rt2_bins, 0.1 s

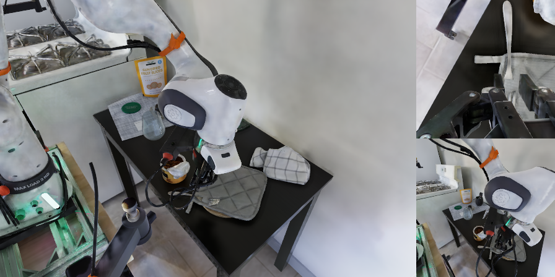R 354 -286 104, -12 20 -97, 85 53 0, 19. Camera 86 -670 691, 47 59 -66, 78 -63 -1

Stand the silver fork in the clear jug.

0 128 129 126 128 128 128 193
